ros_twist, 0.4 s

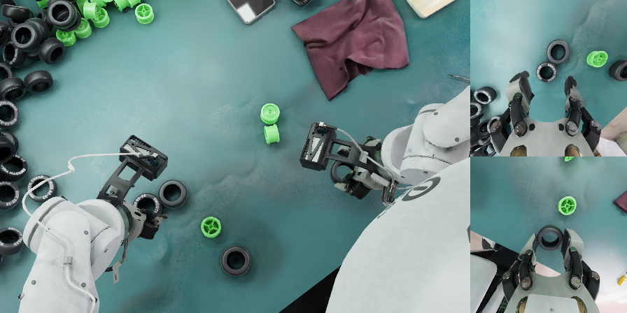R 221 -111 55, 28 20 -94, 57 -82 0, 49. L 371 207 60, 17 -36 -92, -92 -39 -2, 64. Camera 142 180 961, 23 -16 -96, -58 -81 0

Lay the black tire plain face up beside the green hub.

right_twist: {linear: {x: -0.005, y: 0.000, z: -0.001}, angular: {x: -0.02, y: -0.01, z: 0.00}}
right_gripper: {position: 0.039}
left_twist: {linear: {x: 0.004, y: -0.002, z: 0.003}, angular: {x: 0.00, y: -0.01, z: -0.01}}
left_gripper: {position: 0.065}
